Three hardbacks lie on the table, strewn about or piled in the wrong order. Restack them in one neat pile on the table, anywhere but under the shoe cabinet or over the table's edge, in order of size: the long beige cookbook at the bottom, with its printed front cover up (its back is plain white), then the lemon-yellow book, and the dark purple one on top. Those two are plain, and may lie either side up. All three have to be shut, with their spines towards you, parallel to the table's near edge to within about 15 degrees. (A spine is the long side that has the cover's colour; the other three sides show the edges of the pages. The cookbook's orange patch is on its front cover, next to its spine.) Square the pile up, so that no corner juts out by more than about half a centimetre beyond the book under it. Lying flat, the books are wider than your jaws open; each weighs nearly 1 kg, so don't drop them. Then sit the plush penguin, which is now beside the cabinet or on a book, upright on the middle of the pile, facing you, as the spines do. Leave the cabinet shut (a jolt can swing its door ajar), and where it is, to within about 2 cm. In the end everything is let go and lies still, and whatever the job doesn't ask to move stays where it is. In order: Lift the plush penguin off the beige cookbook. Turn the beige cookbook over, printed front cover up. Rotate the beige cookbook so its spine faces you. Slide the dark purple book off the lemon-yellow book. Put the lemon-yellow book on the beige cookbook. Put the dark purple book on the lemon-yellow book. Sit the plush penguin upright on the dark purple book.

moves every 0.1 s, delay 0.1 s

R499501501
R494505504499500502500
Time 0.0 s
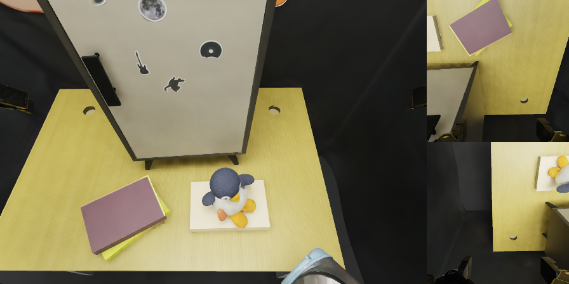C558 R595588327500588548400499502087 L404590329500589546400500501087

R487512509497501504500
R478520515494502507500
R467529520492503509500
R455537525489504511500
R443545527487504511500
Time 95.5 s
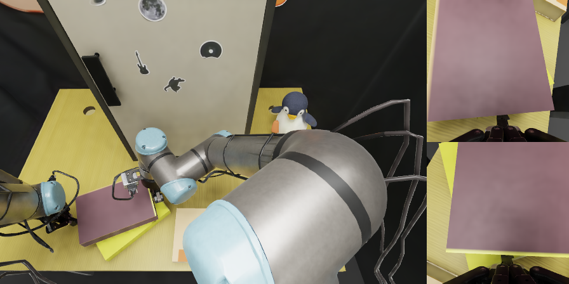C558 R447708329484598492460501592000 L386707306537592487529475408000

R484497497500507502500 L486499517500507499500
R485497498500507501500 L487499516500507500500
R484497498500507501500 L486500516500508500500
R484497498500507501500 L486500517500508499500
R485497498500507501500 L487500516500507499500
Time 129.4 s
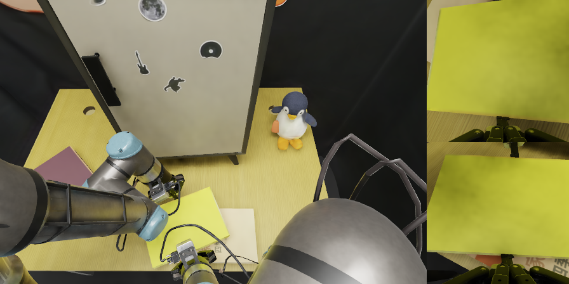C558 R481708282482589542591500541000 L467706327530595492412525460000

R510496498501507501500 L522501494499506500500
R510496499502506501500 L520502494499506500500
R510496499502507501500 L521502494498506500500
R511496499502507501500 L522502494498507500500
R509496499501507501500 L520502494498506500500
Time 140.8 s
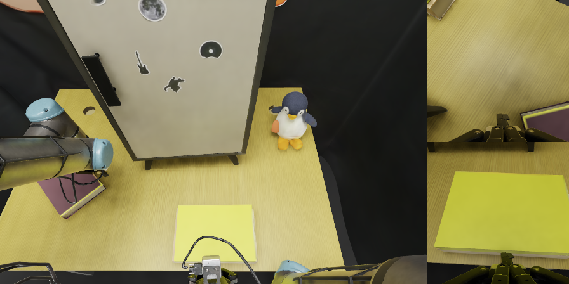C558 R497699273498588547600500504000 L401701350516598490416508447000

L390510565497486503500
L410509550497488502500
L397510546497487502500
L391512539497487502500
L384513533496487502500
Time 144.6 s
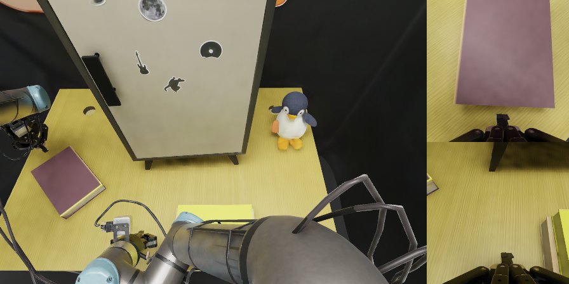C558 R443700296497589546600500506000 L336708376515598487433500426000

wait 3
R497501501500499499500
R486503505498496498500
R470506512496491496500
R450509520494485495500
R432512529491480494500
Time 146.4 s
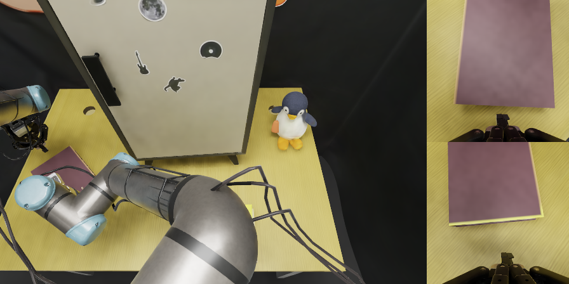C558 R390707320488598518576497565000 L336708376515598487433500426000

R477501514496489500500
R487501508498493500500
R494500505499496500500
R497500503
R499500502
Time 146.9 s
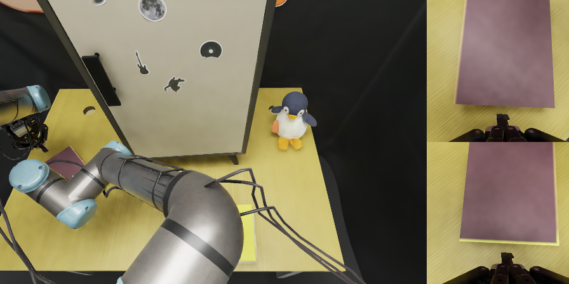C558 R382708324486598513567500574000 L336708376515598487433500426000

hold
hold
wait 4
R500506500 L500506500
R500511500 L500511500
R500516500 L500515499
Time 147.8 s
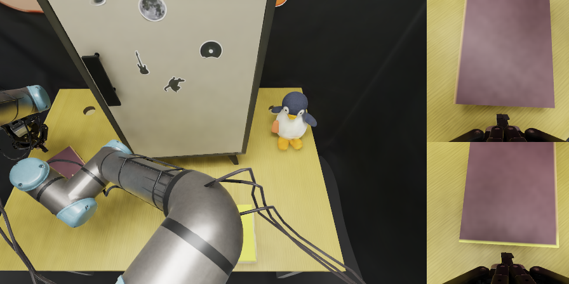C558 R382708324486598513567500574000 L336708376515598487433500426000

R500517500 L501517499
R500518500 L501518498
R500517500 L501517498
R500516500 L501516498
R500514500 L501515499
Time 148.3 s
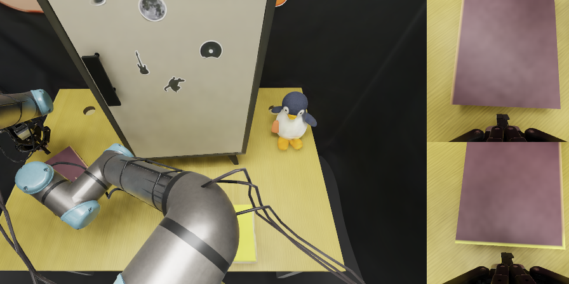C558 R382713324486598513567500574000 L336712376514598487433500426000

R500513500 L501514499
R500511500 L500513499
R500510500 L500512499
R500509500 L501510499
R500508500 L501509499
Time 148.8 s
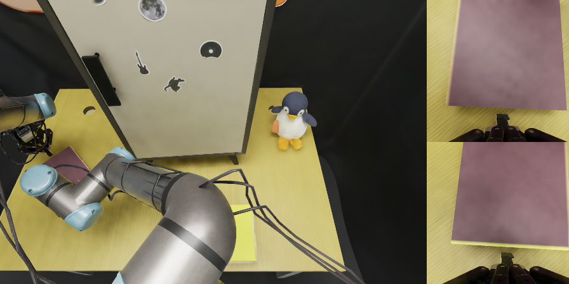C558 R382717324486598512567500574000 L336716376514598487433500426000

R500508500 L501508499
R500507500 L501508498
R499506501 L501507498
R498504501 L502506497
R497503502 L502505497
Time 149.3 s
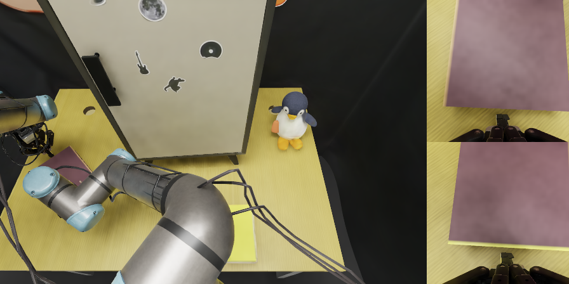C558 R382719324486598512567500574000 L336718376514598487433500426000

R497502503 L503505496
R497502502 L503504497
R498502502 L503503496
R498501502 L503503496
R498500503 L503502496
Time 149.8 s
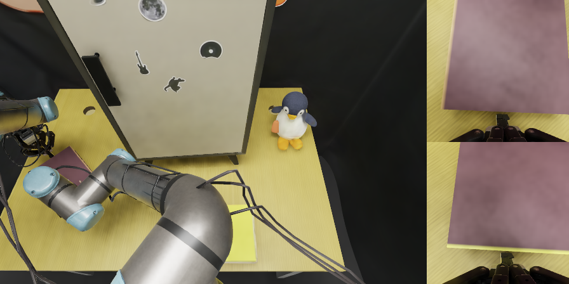C558 R382720325486598513567500574000 L336719375514598487433500426000

R497500503 L503501496
R498499503 L503501497
R498499503 L503500497
R498498502 L503500498
R498498502 L503500498
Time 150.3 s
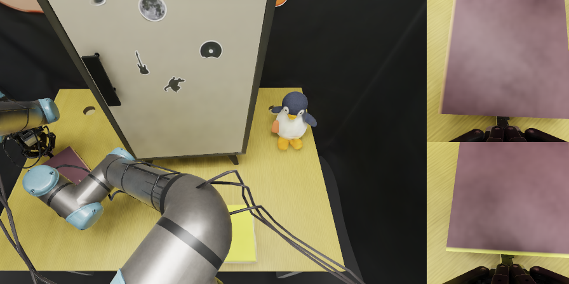C558 R381720326486598513567500574000 L337719374514598487433500426000

R498498502 L503500498
R498498502 L503500498
R498498502 L503501497
R499498502 L503501497
R499498502 L503501497
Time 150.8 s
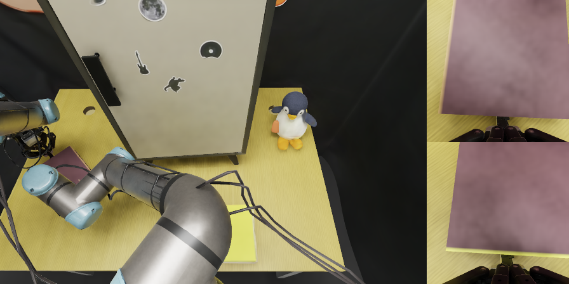C558 R381720326487598512567500574000 L337719374514598488433500426000

R499498502 L503501497
R499498502 L503501497
R499498502 L503501497
R498496503 L503499497
R497494503 L503498497
R498489503 L504494496
R499485503 L505490496
R504485502 L509491494499499500500
R510484501501499501500 L513492491499498500500
R513486501 L515495490
R516488500501497502500 L517497489499497500500
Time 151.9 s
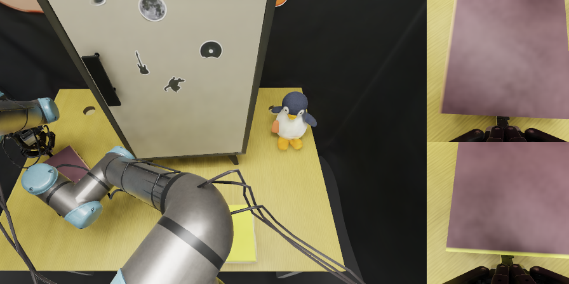C558 R383718325488599511567500575000 L338717374514598488433500426000

R517490500501497502500 L518499488500497499500
R517491500501497502500 L518500489500497499500
R518491499501497502500 L519500488500497499500
R518492499502497502500 L520500488499497499500
R517492499502497502500 L520500489499497499500
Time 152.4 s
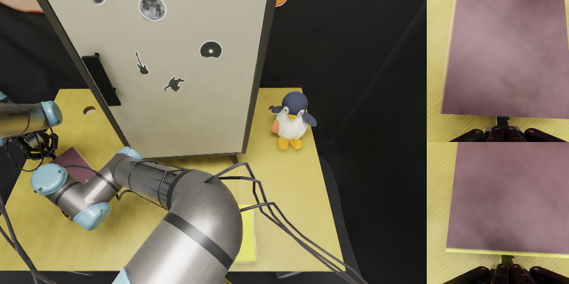C558 R389718324487599511564500576000 L342716371514598488435500424000

R518492499502497502500 L520500488499497499500
R519492499501497501500 L521500488499497499500
R517492499501497501500 L520500488499497500500
R518492499501497501500 L520501488499497500500
R518492499501497502500 L520501488500497500500
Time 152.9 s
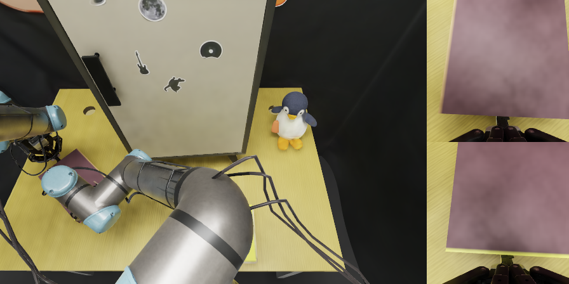C558 R395718322487599511562500579000 L348716368515598488438500422000

R517492500501497502500 L519501488500497499500
R518492500501497502500 L520500488500497499500
R519492499501497502500 L521500488499496499500
R517492499501497502500 L520500488499497499500
R518492499502497502500 L520500488499497499500
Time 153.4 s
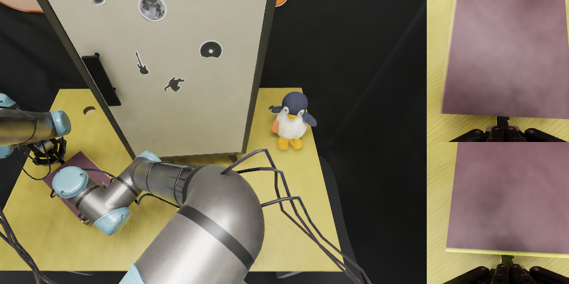C558 R402717321486599510559500580000 L353716365515598489441500420000

R518493499502497501500 L521500488499497499500
R517493499502497501500 L520500488499497499500
R518493499501497501500 L520500488500497499500
R519493499501497501500 L521500488500497499500
R517493500501497502500 L520501488500497499500
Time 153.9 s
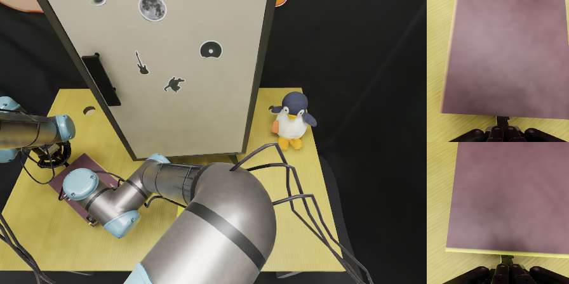C558 R408717320486599510557500582000 L358716362515598489443500418000

R518493499501497502500 L520500488499497499500
R518493499501496502500 L521500488499497500500
R517493499501497502500 L520500488499497500500
R517493499501497502500 L520500488499497500500
R518493499502497502500 L521500488499497499500
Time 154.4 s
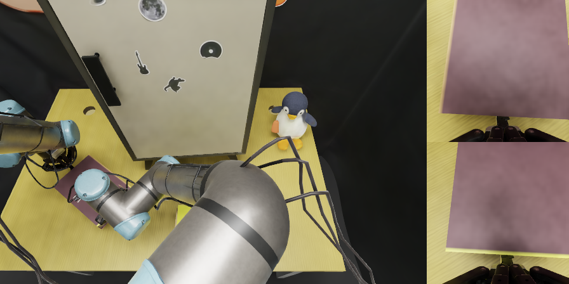C558 R415717319485599509554500584000 L363716360515598490446500416000

R516493499502497501500 L519500488500497499500
R517493499502497501500 L520500488500497499500
R518493499501497501500 L521500488500497499500
R517493500501497501500 L520500488499497499500
R518493499501497502500 L521500488499497499500
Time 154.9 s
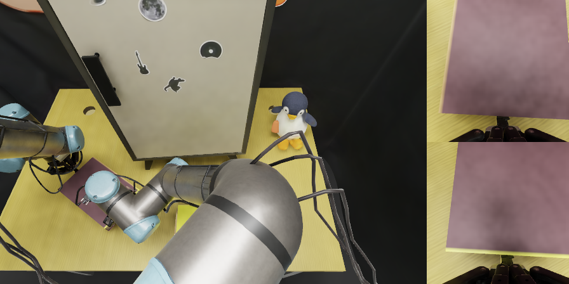C558 R421717317485599509551500586000 L368716357516598491449500414000

R518493499501496502500 L521500487499496499500
R517493499501497502500 L520500488499497499500
R517493499501497502500 L521500488500497499500
R518493499501497502500 L521500488500497499500
R516493499501497502500 L520500488500497499500
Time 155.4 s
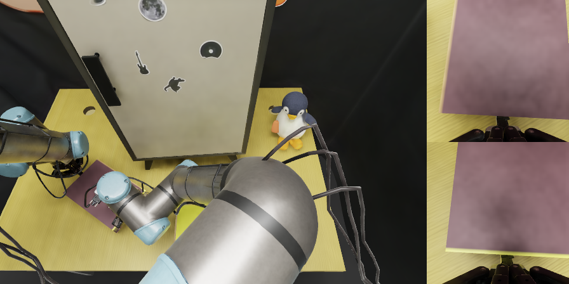C558 R427717316485599508549500587000 L373716354516598491451500413000

R517492499502497502500 L520499488499497499500
R517490499502496501500 L521497488499497499500
R514490499502497501500 L518496489
R514488499501497501500 L519494489500497500500
R515486499501497501500 L519492489
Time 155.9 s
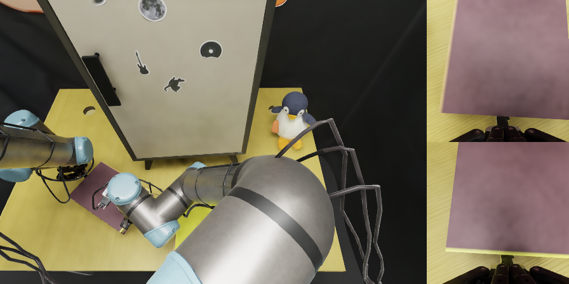C558 R433717315485598508546500589000 L378716351517598491454500411000

R513486500501497502500 L518492490500497500500
R515482500501497502500 L519489489
R516480500501497502500 L519486489499497499500
R517476499501497502500 L520483488499497499500
R517474499501497502500 L521480487499497499500
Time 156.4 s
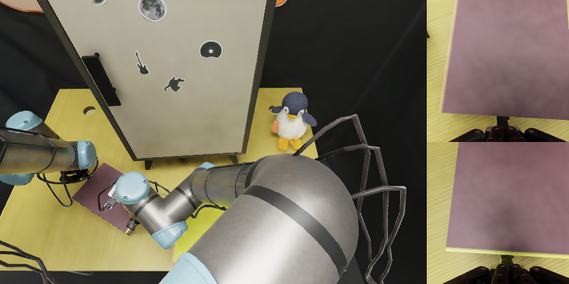C558 R439714314484599507543500590000 L383713348516598492457500410000

R518473498501497501500 L521479487499497499500
R518473498501497501500 L522478487499497499500
R518473498501497501500 L522478487499497499500
R518473498501496501500 L522478487499497499500
R518473498501496502500 L522478487500497499500
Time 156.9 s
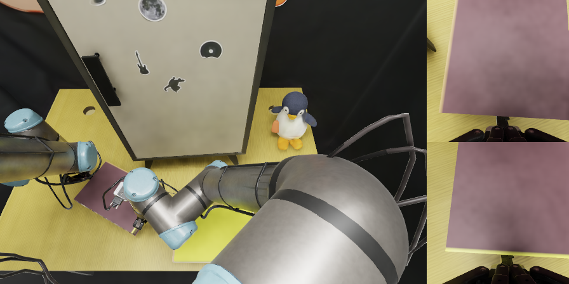C558 R445707313484599507540500592000 L388706345516598493460500408000

R519472498501496502500 L522478487500497499500
R514477498501497502500 L519483489500497499500
R510482499 L515488491
R506487500 L511492493
R503490501 L509495494
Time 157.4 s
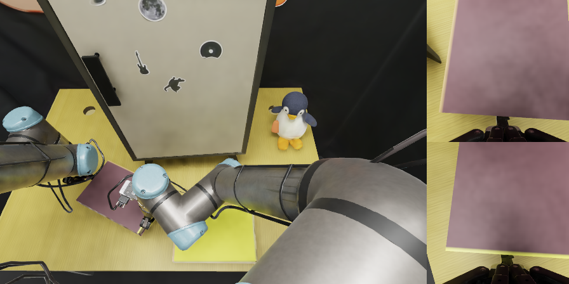C558 R451702312483598506537501593000 L393701343517598494463500407000

R502492501 L508497495
R501492501 L507497495
R500493501 L507498495
R500493501 L507498496
R500493501 L507498496
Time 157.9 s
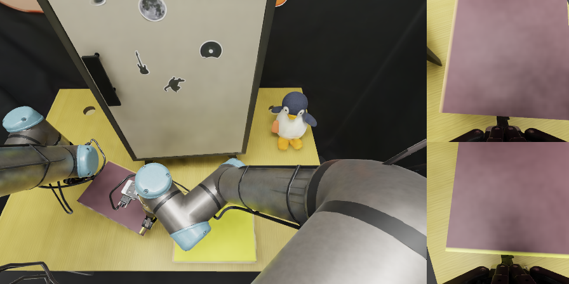C558 R453700311483598506537501593000 L394699342517598494463500407000

R500493501501499501500 L507498496
R500493501 L506498496499499499500
R500493501 L506498496
R499493502 L505499496
R498494502 L505499496
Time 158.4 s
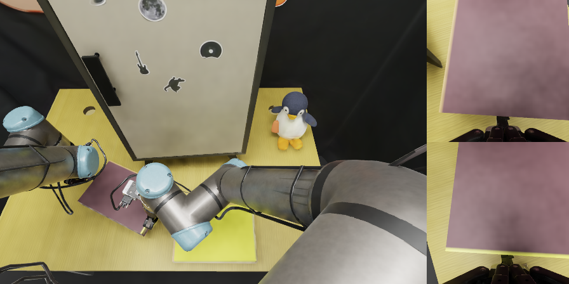C558 R454700311483598506536501593000 L395699341517598494464500407000

R498494502 L504500497
R497495502 L504500497
R497495502 L504500497
R497495502 L504500497
R497495502 L504500497
R497495502 L504500498
R502492501501499501500 L508498495
R507490500501498501500 L513495492499499499500
R510489499501497501500 L515494491
R514489498501497501500 L518494489499497499500
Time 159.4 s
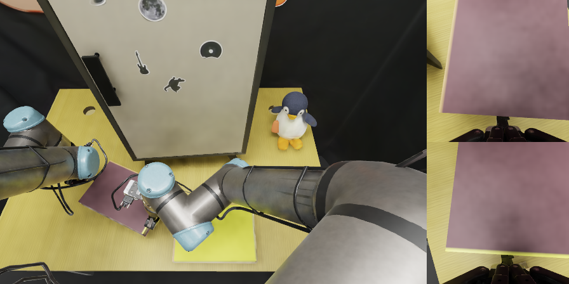C558 R455699311484598506536500593000 L396698341517598494464500407000

R516490498501497502500 L520495488499497499500
R516492498501497502500 L520497488500497499500
R517493498501497502500 L522498488500497499500
R518494498501496502500 L522499488500497499500
R516494498501497501500 L521499489500497499500
